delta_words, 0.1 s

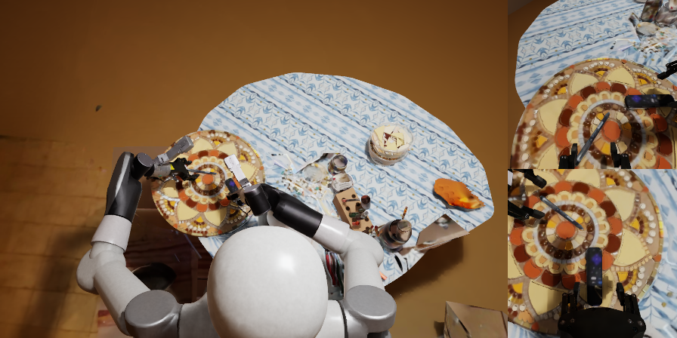R -48 1246 441, -25 87 43, 87 1 49, 61. L -229 1250 528, 53 79 31, 50 0 -87, 56. Camera 1320, 1 92 39, 100 -1 0

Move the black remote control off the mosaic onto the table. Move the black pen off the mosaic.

R left 3 down 10 away 3 tipaway 0 close 1 L right 4 down 9 away 3 tipaway 0 close 1
